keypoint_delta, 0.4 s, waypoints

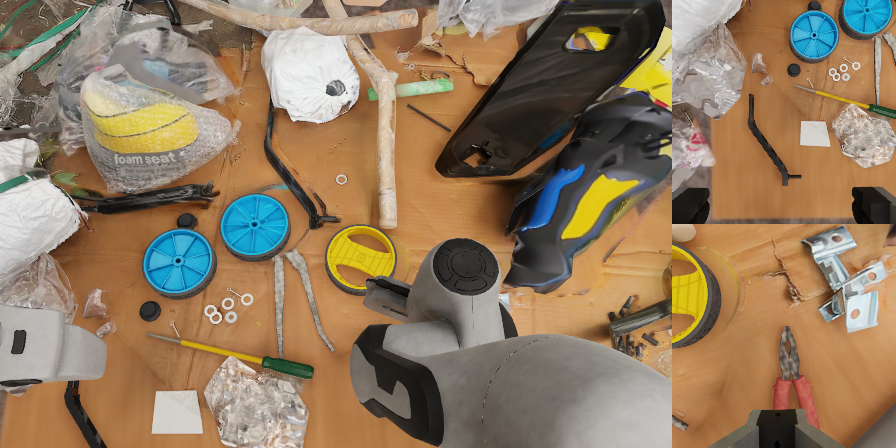R 137 855 213, 0 100 2, 93 0 -37, 0. L -340 649 110, -1 100 0, 100 1 6, 78. Camera 973, 0 91 41, 100 0 0

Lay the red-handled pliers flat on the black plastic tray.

R497511485462499513538499482
